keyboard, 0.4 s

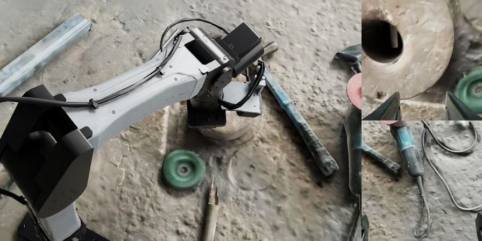R 352 509 72, 20 89 41, 88 2 -47, 98. L 51 704 284, 8 99 8, 3 7 -100, 42. Camera 804, 0 93 35, 100 0 0

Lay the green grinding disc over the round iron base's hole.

L> a54 f14 s67 i2 q5 l6 z56
